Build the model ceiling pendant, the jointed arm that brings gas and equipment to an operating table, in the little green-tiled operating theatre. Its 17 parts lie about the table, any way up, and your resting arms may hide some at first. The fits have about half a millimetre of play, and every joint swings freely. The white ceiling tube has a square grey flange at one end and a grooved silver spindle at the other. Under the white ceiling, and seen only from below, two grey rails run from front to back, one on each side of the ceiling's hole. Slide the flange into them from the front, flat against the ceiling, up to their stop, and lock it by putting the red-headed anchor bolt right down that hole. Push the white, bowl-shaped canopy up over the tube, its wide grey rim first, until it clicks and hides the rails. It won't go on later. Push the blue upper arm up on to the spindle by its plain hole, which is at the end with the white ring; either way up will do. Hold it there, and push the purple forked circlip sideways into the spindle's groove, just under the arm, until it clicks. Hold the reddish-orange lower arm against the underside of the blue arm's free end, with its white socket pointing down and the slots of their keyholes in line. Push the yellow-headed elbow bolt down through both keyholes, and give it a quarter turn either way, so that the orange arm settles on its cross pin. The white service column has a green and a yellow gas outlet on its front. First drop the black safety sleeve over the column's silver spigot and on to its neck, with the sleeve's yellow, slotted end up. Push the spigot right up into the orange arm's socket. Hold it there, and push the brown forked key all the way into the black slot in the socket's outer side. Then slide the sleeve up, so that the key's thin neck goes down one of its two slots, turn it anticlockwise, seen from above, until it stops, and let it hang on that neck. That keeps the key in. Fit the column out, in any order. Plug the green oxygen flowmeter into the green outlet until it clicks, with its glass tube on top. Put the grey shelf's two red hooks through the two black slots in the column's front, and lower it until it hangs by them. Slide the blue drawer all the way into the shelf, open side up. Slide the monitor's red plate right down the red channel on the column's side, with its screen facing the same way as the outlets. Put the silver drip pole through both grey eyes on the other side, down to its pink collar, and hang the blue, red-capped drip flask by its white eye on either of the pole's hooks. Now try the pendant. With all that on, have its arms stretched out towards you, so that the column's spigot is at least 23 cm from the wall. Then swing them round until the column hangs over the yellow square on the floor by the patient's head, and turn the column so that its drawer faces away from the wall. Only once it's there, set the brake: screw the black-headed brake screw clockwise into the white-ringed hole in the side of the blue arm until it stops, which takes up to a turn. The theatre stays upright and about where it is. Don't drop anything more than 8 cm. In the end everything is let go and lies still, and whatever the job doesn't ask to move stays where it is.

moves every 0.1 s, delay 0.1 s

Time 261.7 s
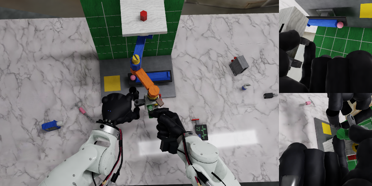C573 R511735306426480564503403474013e585713197 L498742314574565517481496598016e409716216

R501499501
R501499501
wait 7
R501499500
R501499499
R501499499501500500522
R501499499501500499522
R501500500501500499513
hold
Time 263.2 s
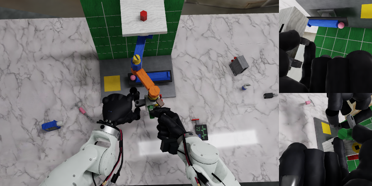C573 R512735305426480564503404474025e586712197 L499742314574565517482496598016e409716216

hold
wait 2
R505501495
R510503491
R512504488
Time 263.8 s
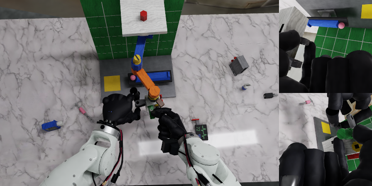C573 R513735304426480564503404473026e587711195 L499742314574565516482496598016e409716216

R511503489
R509503491
R507502493
R506502493
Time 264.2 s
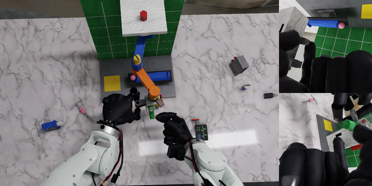C573 R517736301426480564503404473026e591708192 L499742314574565516482496598016e409716216

R505501494
R505502494
R505501494
R504501496
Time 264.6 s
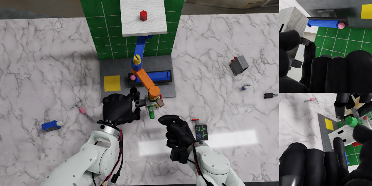C573 R520737299426480564503404473026e592706190 L499742314574565516482496598016e409716216

R502501498
hold
hold
hold
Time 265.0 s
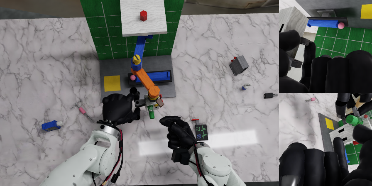C573 R520737298426480564503404473026e594704190 L499742314574565516482496598016e409716216

R514504504503498495500
R527507509506497489500
R527508510505499489500
R526507510505498489505
R529507512506497487505
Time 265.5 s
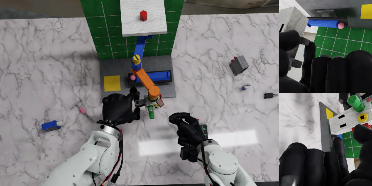C573 R529740302421486560490407465028e599701192 L499742314574565516482496598016e409716216

R526506511505498490500
R524506512504498490500
R529507515505497486500
R524504513504498489500
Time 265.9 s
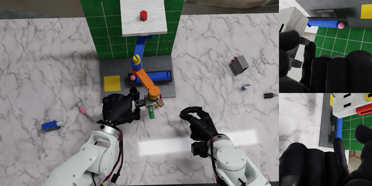C573 R541742307417496556476413457029e604696195 L499742314574565516482496598016e409716216

R523504513503498489500
R527506516503497486500
R522505513502498489500
R521505514501498488506
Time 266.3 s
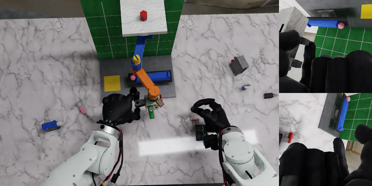C573 R550743313416506553464420452029e608693200 L499742314574565516482496598016e409716216

R525507516501497485506
R522504515502498489500
R521505515501498489500
R524506518500498485500
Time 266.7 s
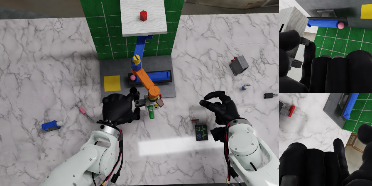C573 R558746319416520550452429449034e610691206 L499742314574565516482496598016e409716216

R521504515500499488500
R520504516499499489505
R524507519498499486505
R521503517499499488500
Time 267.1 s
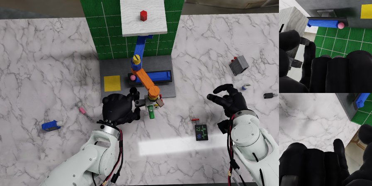C573 R568748326421536549440439448038e611689211 L499742314574565516482496598016e409716216

R520504517499499489500
R524506520498500486500
R520505518498501488500
R518505518497501489500
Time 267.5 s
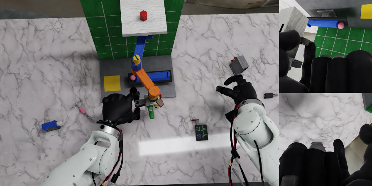C573 R576749333428550548431450449038e611689219 L499742314574565516482496598016e409716216

R522507521496501487500
R520504519497501489500
R520505519497501489500
R523508522496502487500
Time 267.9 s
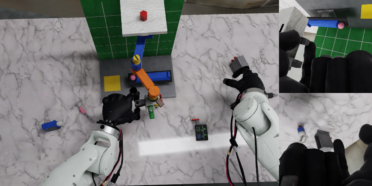C573 R585751341438564546422460451038e609690227 L499742314574565516482496598016e409716216

R520506520497502489500
R519507521496503490500
R522509522495503489500
R521507522496503489500
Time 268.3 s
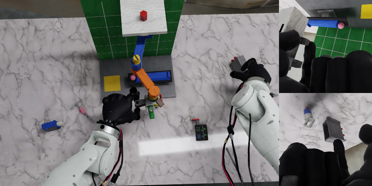C573 R593754350451575544415471455038e605690235 L499742314574565516482496598016e409716216

R513504512498502493500
R509505510498502495500
R511506510497502495500
R510504511498502495500
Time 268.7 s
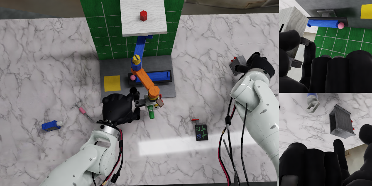C573 R598756355460581543412478458038e601690242 L499742314574565516482496598016e409716216

R509503509498502495500
R506504507498501496500
R506503506499501497500
R505503505
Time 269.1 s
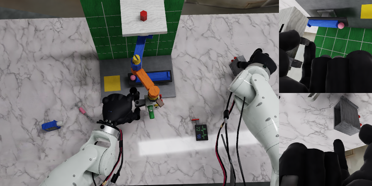C573 R602757358465584542410482461038e598690247 L499742314574565516482496598016e409716216

R504502505499501498500
R505502506499501497500
R503502505
R501502502
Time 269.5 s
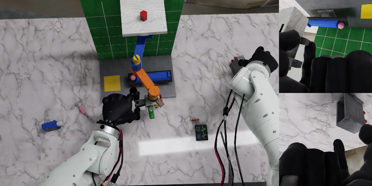C573 R603758360468585542409484462038e597690249 L499742314574565516482496598016e409716216

hold
hold
hold
hold
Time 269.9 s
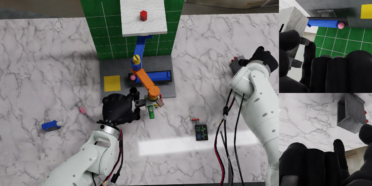C573 R603758360468585542409484462038e596690250 L499742314574565516482496598016e409716216

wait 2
R498511501499500499500
R495523502
R494527501
R497524500499502500500
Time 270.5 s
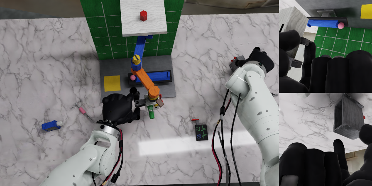C573 R601765361468586541409485461038e592692252 L499742314574565516482496598016e409716216

R499517500
R498512500
R501505500500501500460
R501501500500500500460
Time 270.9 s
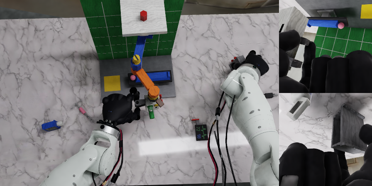C573 R600770361469586541408485463026e588695253 L499742314574565516482496598016e409716216

R501500500500500500479
R501500500500500500479
R501500500500500500479
R498489498
R496478496
R494471495
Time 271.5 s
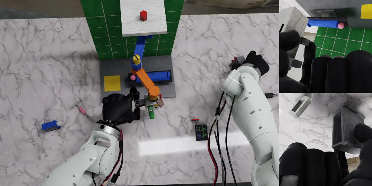C573 R601765360470586541408485463026e590693252 L499742314574565516482496598016e409716216

R492472495
R494484497
R496494500
R499500499
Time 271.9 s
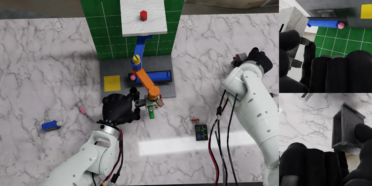C573 R599758359469586541409485462026e596691250 L499742314574565516482496598016e409716216

hold
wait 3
R481489494501496507490
R463478489502492514490
R460475487502491514490
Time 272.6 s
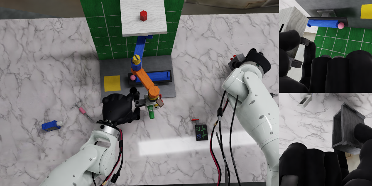C573 R592755357459582540412477458026e599690247 L499742314574565516482496598016e409716216

R465480486502492513490
R470486486501493512490
R473489483501494512490
R473491478501494512490
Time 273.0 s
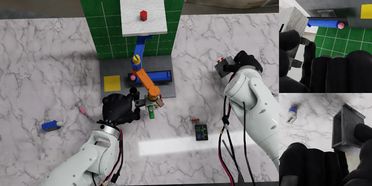C573 R580749350442573536422462450026e605688239 L499742314574565516482496598016e409716216

R477493478501495511490
R477495477500495511490
R477497475499496512490
R479498475499496512490
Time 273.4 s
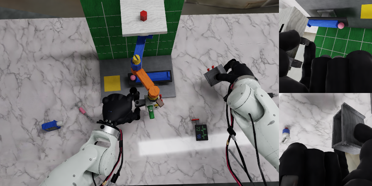C573 R570747340428562531433449446026e609687231 L499742314574565516482496598016e409716216

R480499474499496512490
R480500472498497512490
R481501473498497512490
R481501473497497512490
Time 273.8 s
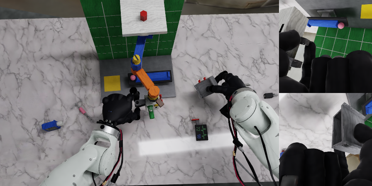C573 R562747329417549525446437445026e612685224 L499742314574565516482496598016e409716216

R481502472496498512490
R482502474497498511490
R482503474496499512490e506491489
R480504473495499513490e505491490
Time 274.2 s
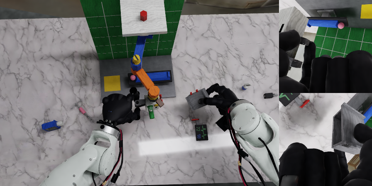C573 R554748318409535521460425448026e614683218 L499742314574565516482496598016e409716216

R483505476495499510490
R481505475494500511490
R478503475494501513490
R482503480495500510490
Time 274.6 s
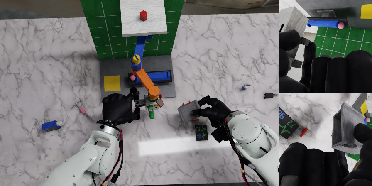C573 R546749308404520518474415455026e616681215 L499742314574565516482496598016e409716216

R481503481493501510490
R475502480491503513490
R480502484493502509490
R478501488492503509490
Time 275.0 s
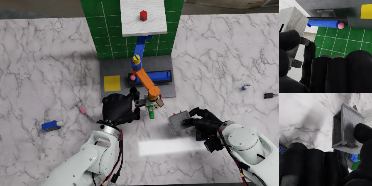C573 R538751300402509519485407465026e615683213 L499742314574565516482496598016e409716216

R472499490490505511490
R478500492493503508490
R481498498494503506490
R480498501493504506490
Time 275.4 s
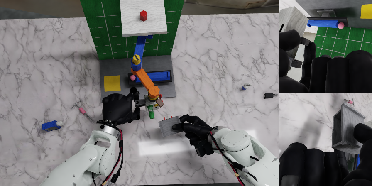C573 R530751297403500523494403478026e612688212 L499742314574565516482496598016e409716216

R478496502493504506490
R485497502495503504490
R488497505497502503490
R491497508498502502490
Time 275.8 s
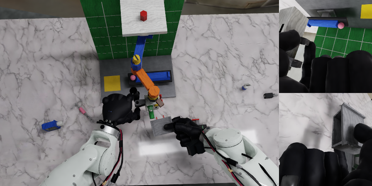C573 R523750297404496528500401486026e609693213 L499742314574565516482496598016e409716216

R493498508498502502490
R494499506
R495500506499501502490e499501508
R494499506498501502490e499500509
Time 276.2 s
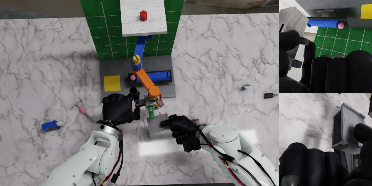C573 R520749299405494529503401489026e606696214 L499742314574565516482496598016e409716216

R496500506498502501490
R496499505
R498500503
hold
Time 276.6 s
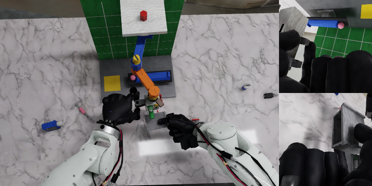C573 R518749300405494531504401491026e606697216 L499742314574565516482496598016e409716216

hold
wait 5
R499499502499501499490
R498498505499501498490
R497496508
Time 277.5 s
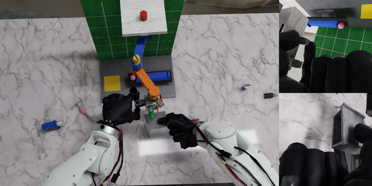C573 R518749301405496532502400492026e605697217 L499742314574565516482496598016e409716216

R498496509
R500499505e504494509
R500500505e505492510
R500500507
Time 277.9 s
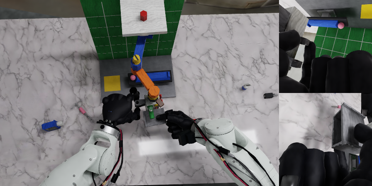C573 R517748304405496532502400492026e605697219 L499742314574565516482496598016e409716216

R500500505
R500500502
hold
hold
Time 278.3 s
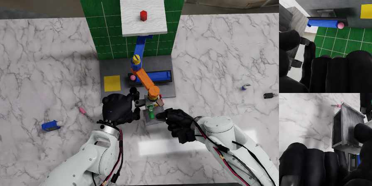C573 R517748305405496532502400492026e605697221 L499742314574565517482496598016e409716216

hold
R500501502500501501490
R500502503500502502490
R500503502
R501504501
R501504501e503495505
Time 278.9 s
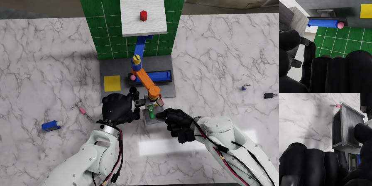C573 R517749305406494533503400492026e605697221 L499742314574565517482496598016e409716216

R501504501e503495505
R501503501
R501502501
hold
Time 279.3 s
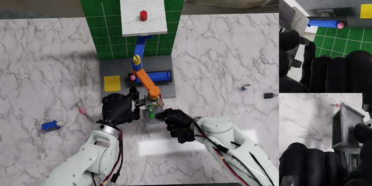C573 R517750305406494533504400492026e605696222 L499742314574565517482496598016e409716216

hold
R501500501500501499522
R501500501500501499522
R501500500500500500517
hold
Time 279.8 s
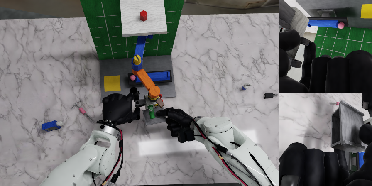C573 R517750306406494534503400492039e605696222 L499742314574565516482496598016e409716216

hold
hold
hold
R506500497
R512500495
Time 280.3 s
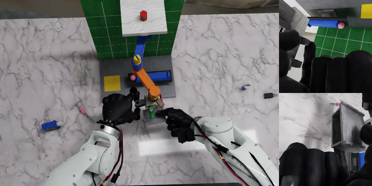C573 R518751305406494534503400492039e606695221 L499742314574565516482496598016e409716216

R523501491
R531501488
R523502491
R512502496507497499500
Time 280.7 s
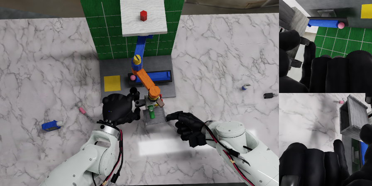C573 R528751302406495534503400492039e611689218 L499742314574565516482496598016e409716216

R508501498515494498500
R511505497517493497500
R510506496517493498500
R510507496516492498500
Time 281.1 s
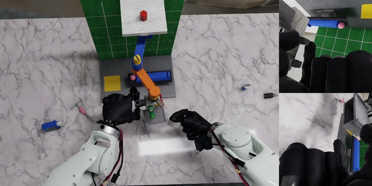C573 R531751302403490523503406467039e613686216 L499742314574565516482496598016e409716216

R510507496516491497500
R510506497516490496505
R510506498515489496505
R511505499515489496505
